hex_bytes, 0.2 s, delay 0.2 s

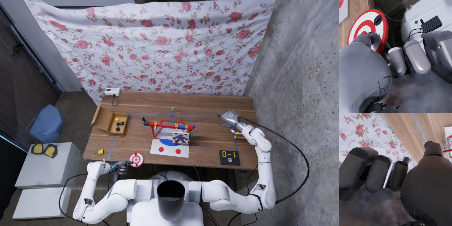R 348 1105 692, -12 90 41, 25 43 -87, 42, tips -43 -135 237, -42 -187 237, -13 -139 139, 5 -144 129, 24 -149 124. L -306 1422 495, 97 14 18, -11 98 -16, 5, tips -49 160 219, -50 173 220, -25 148 130, -6 152 122, 13 163 111. Camera 1426, -1 82 57, 100 1 0

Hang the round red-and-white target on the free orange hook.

80080080080080080085B8008008008008008008008008008008008008008008008176467FE8127FE897FFF800800800800800800800800800800800800800800800
